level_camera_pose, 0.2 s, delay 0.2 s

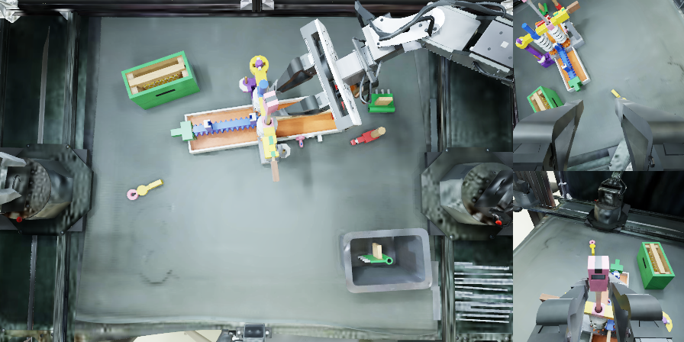R 24 460 134, -81 52 -28, -33 0 94, 20. L -315 397 21, 68 73 -1, -30 27 -92, 32. Camera 717, 0 100 7, 100 0 0
R506615283419552472467500594020 L421599255568573499470527408032

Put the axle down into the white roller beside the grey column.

R506618284419552472468500595016
